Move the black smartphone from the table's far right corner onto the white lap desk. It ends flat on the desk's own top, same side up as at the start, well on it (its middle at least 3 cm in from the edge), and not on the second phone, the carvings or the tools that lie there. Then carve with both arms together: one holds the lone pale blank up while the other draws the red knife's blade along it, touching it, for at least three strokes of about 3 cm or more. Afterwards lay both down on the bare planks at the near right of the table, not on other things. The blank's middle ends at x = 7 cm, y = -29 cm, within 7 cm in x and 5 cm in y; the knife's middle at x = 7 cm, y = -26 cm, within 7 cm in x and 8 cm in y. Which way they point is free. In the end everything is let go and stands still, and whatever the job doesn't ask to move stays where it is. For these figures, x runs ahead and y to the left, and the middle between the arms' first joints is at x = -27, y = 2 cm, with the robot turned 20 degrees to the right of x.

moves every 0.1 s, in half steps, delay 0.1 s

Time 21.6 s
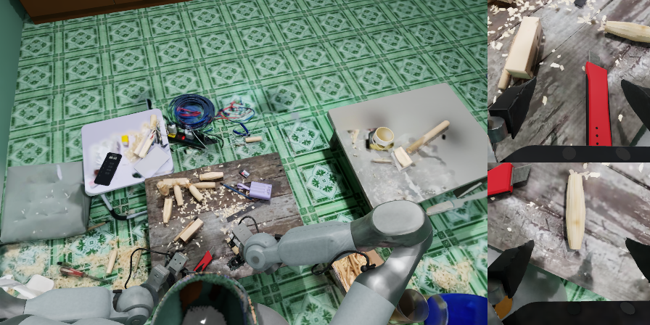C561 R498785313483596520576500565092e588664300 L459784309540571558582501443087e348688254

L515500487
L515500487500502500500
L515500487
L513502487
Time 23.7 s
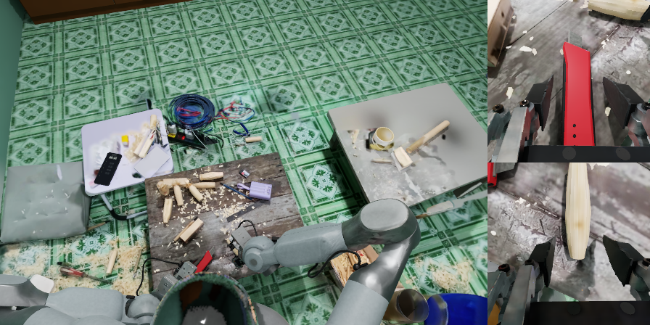C561 R498795313483596520576499565050e585671303 L464795305542570558581500441052e352699262

R500512500 L500514502
R500506500 L498508500
L498504500
hold
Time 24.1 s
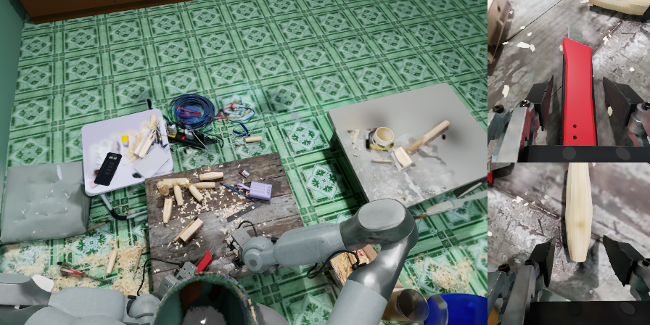C561 R498797313483597520576500565050e585672303 L464797305542570558581500441052e353700263

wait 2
R500502500500502500460 L498500502500500500460
R500500500500502500460 L498500502500500500460
R500500500500500500460 L498500502500500500460
R500500500500500500477 L498500502500500500469
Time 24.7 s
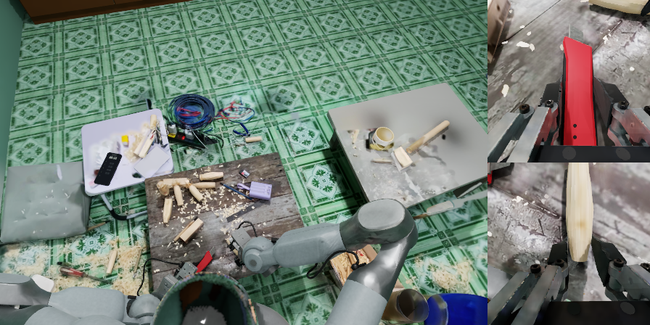C561 R498797313483597520576500565024e584672303 L464797304542570557581500441031e353700263

R500500500500500500477 L498500502500500500469
R500500500500500500477 L498500502500500500469
R500468504498500504490 L498462500
R503436510497500510490 L500422500
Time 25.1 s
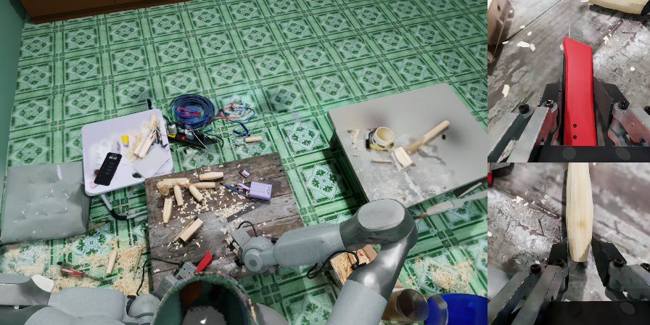C561 R498796313483597520576500565024e586672302 L463797305541571557581500441031e353699262

R504442520498498524490 L519406509500504494490
R504466520495498533490 L529414516499506492490
R513490511494502521490 L519446514502504496490
R512490519496502520490 L521464512497512488490
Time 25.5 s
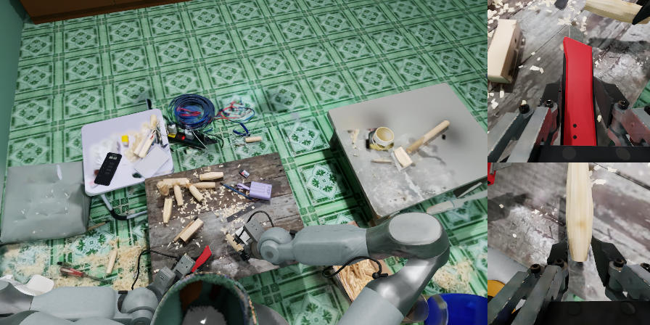C561 R498787315467593516573515566024e598668292 L465782306544571556580498440031e349691257

R506484520494498531490 L523474514491522483490
R516486529493502535490 L519474533493522483490
R516486529491502535490 L521476534493522483490
R516486529493502535490e531512459 L521480536491522483490
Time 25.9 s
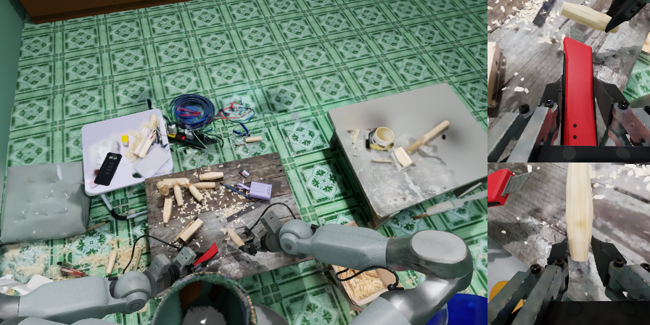C561 R498783318446584510566535566024e608670282 L471777308560568543568484429031e348685253

R517486531493500535490 L523482538491522483490
R518490529491500535490 L525482538493522483490
R519490533493502535490 L527480536493522483490
R519490531493502535490 L527482536491522483490
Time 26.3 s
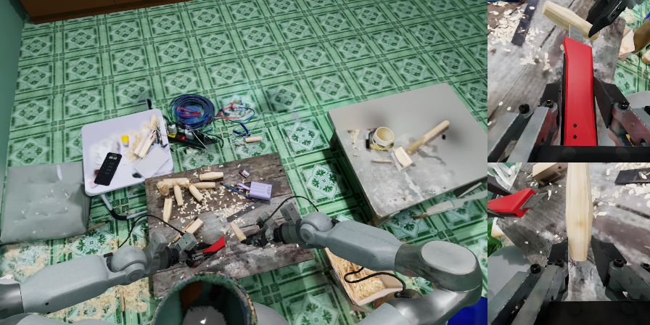C561 R499779323425566505553555564024e612674276 L477773314575561526552470420031e349686256

R517488531493500535490 L527482538491522483490
R514496523497502518490 L512492527495512490490e510524523
R510498521497502516490e500528500 L510492523495510492490e510524519
R503488516496498522490 L519490514493514489490
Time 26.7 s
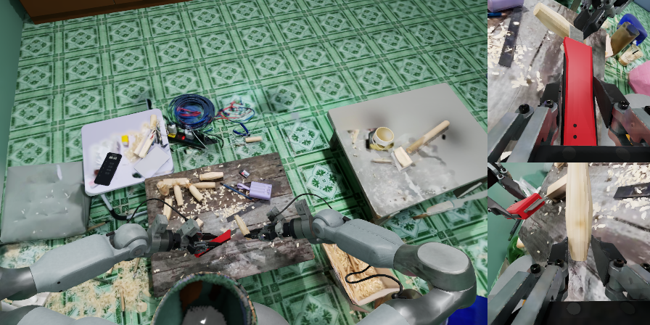C561 R501777327413550502540568562024e612679276 L481770319583554512538460417031e351690263

R512496519496500520490 L520488522495514488490
R507498513497500512490 L509494515498508494490
R505500512499500510490 L507494513498506494490
R501494510499500512490 L511492509495508492490
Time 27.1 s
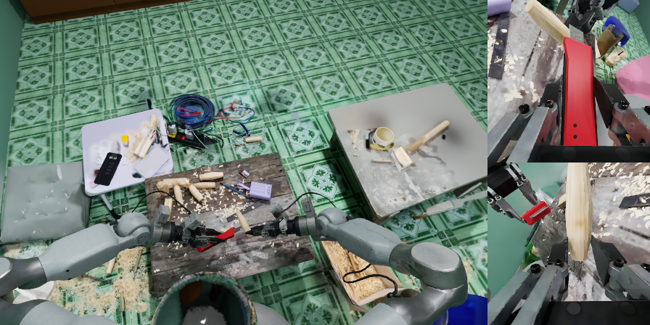C561 R502775329408538500530574560024e611684277 L484768321587549503529455416031e353693268

R503496510497500510490 L513490513498508494490
R503496510497500510490 L511490513498508494490
R503496510499500512490 L513490511497508492490
R505498510499500512490 L511494513498506494490
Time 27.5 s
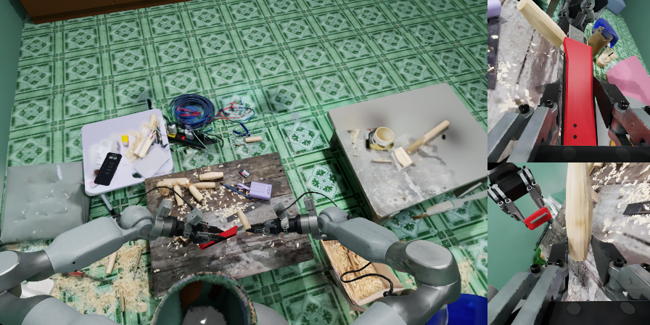C561 R503773331405530499524577559024e610687279 L486767323589545497521451415031e355695272

R504500506498500506490 L507494507
R502500504 L504496504
L502496500
L504496500
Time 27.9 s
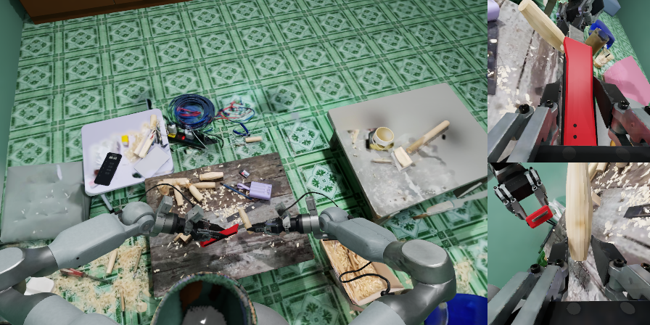C561 R503773332404527499521579558024e609689280 L487766324590543495519450415031e357696275

L504496498
L504496498
L502498498
L502498498
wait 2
L510512499
L516526499502502502490
L508532505
L497530514
L488512525
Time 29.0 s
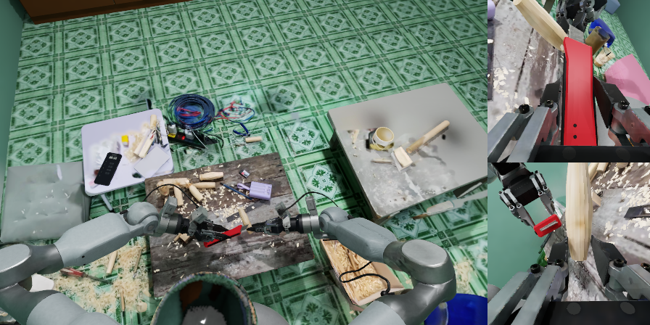C561 R503773332404526499521579558024e609689280 L490770325590543494518451415031e358698277

L482496530
L481486536
L481486542
L481488542
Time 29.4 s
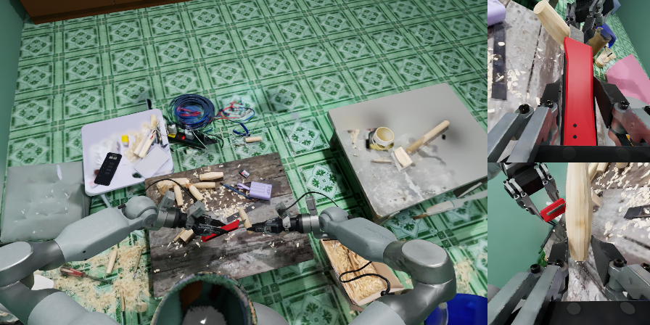C561 R503773332404526499521579558024e609689280 L487768330590543494518451415031e359698278

L479488542
L482480526e495500492
L487472509e489496483
L502486476
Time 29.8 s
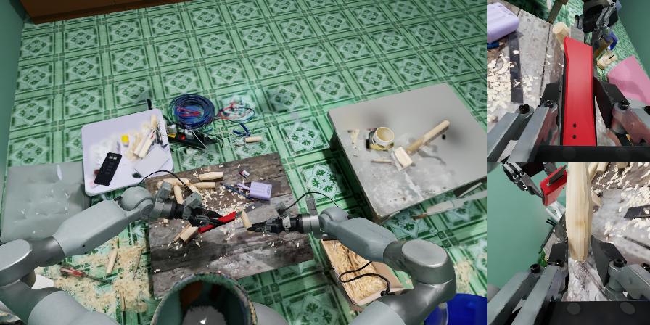C561 R503773332404526499521579558024e609689280 L484764336590544494518451415031e359697279

L516506455
L525526442
L525540440
L517530459
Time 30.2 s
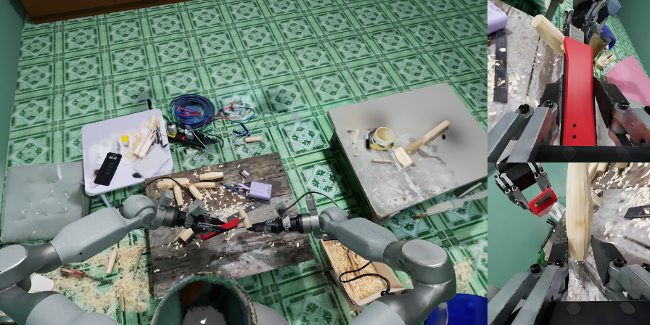C561 R503773332404526499521579558024e609689280 L488766328590543495519452414031e358698276

L505524490
L499526514
L490516523
L482498530e502508498
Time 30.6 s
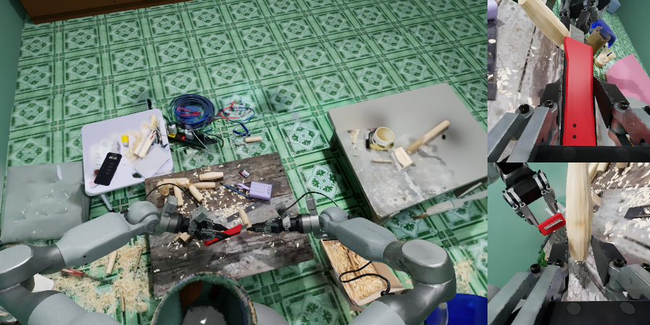C561 R503773332404526499521579558024e609689280 L489770326590543494518451415031e359700277

L481488538e500504498
L481488540
L481490538
L479488542
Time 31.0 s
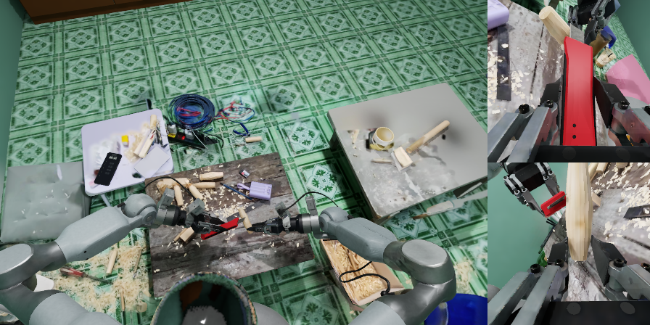C561 R503773332404527499521579558024e609689280 L486768332590543493518451415031e359700277

L482478526
L487470507
L502484478
L517504457
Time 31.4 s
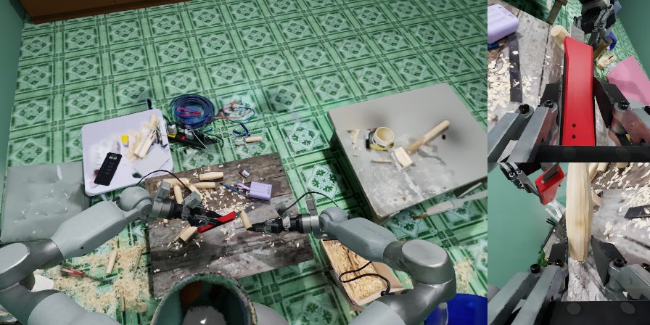C561 R503773332404526499521579558024e609689280 L484763335590544495519451415031e358698277

L525526442
L525540440
L517532459e499518486
L505526490e504520496
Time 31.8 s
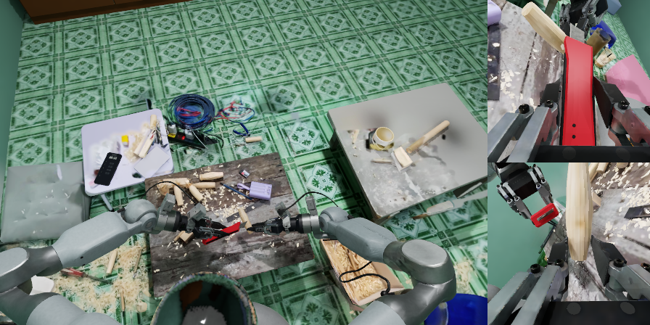C561 R503773332404526499521579558024e609689280 L489768325590544495519451415031e358700275

L501524516
L490514529
L483496534
L479486540
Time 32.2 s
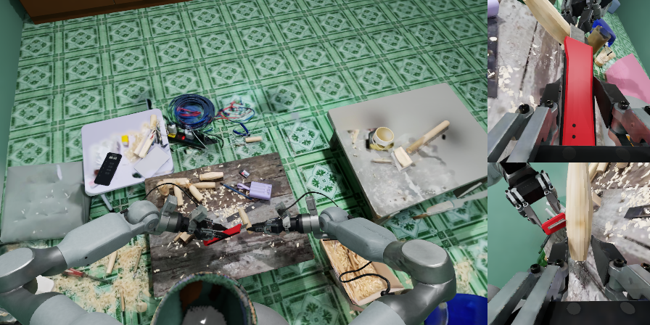C561 R503773332404526499521579558024e609689280 L489771327590543494518451415031e359702276

L479486542
L481488540
L481490542
L484478525
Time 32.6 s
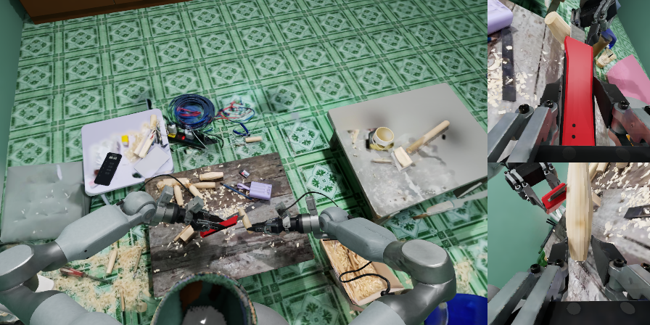C561 R503773332404527499521579558024e609689280 L486767334590543493517451415031e359701277

L487468507
L500482476
L514504455
L525528442
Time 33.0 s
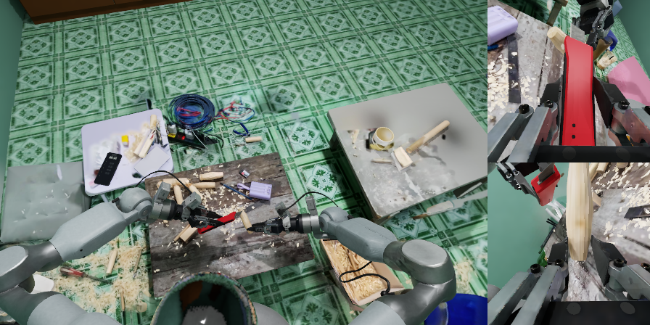C561 R503773332404526499521579558024e609689280 L485763333590544495519452415031e358700276

L527540440
L517530459e499518486
L507526489e504522496
L501526518
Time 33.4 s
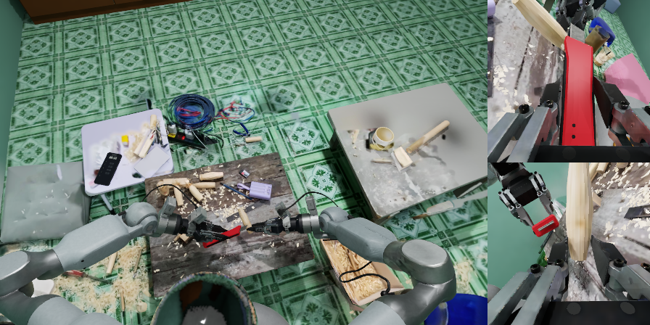C561 R503773332404526499521579558024e609689280 L489769324590544494518451415031e358702273

L490514529
L483496534
L481486540
L479488542
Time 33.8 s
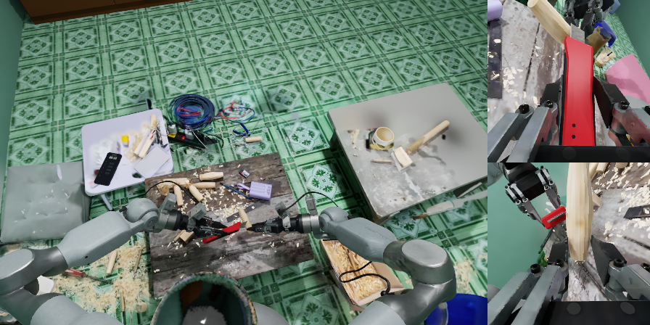C561 R503773332404527499521579558024e609689280 L488770329590543494518451415031e359704275

L481490538
L483492536
L484496529
L487482515
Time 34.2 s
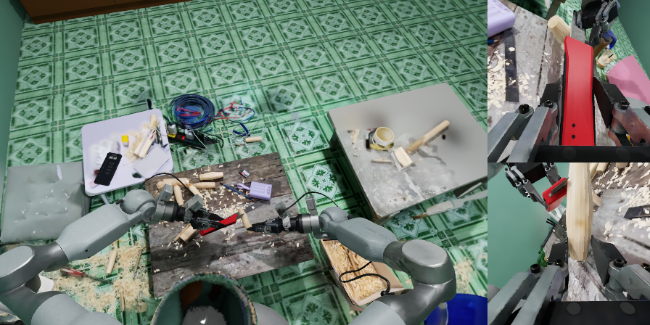C561 R503773332404527499521579558024e609689280 L485767335590543494517451415031e359703276

L488468501
L492474499
L498492498
hold
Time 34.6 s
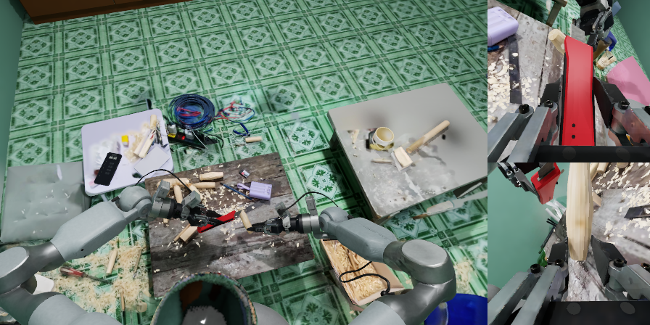C561 R503773332404526498521579558024e609689280 L484763335590543494518451415031e358701276

L498502500
L496504500
L496502500
L496502500
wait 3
R522508498505498486490
R542516497510494471490
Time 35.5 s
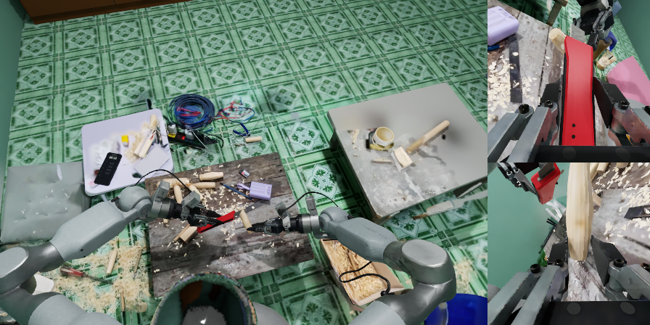C561 R504774332404529498522578559024e610688279 L483763335590544494518451415031e358701275

R552510500513494467490
R550508498514494469490
R550510494514494469490
R550512496513494467490
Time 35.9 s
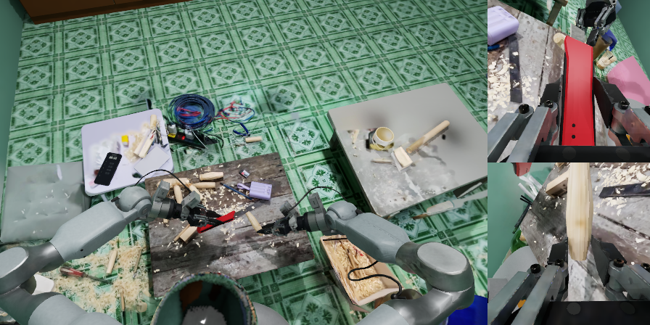C561 R514778331414551497536565567024e613679275 L483763335590544494519451415031e358701275

R550510494514494469490e519476466 L522516504507492507490
R550508494514494469490e517480466 L545530508511486515490
R548508496512494469490 L562528495511488517490
R546508496514492469490 L564524497513488517490
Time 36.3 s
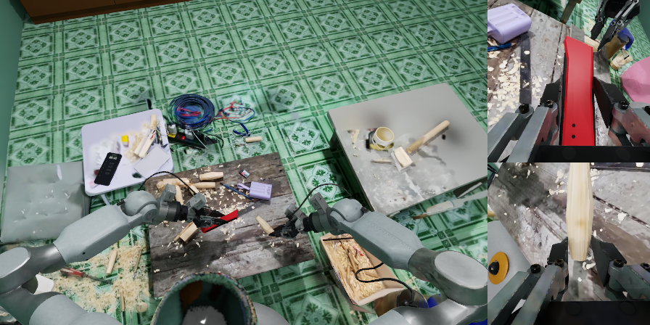C561 R526782330429571500547548574024e616674269 L488768338586551504529458414031e359702276

R548512496514494469490 L562524497513488517490
R548512492512494469490 L562526497513488517490
R548510492511492467490 L562528497513488517490
R548510494513492467490 L562528497511488517490e542526545
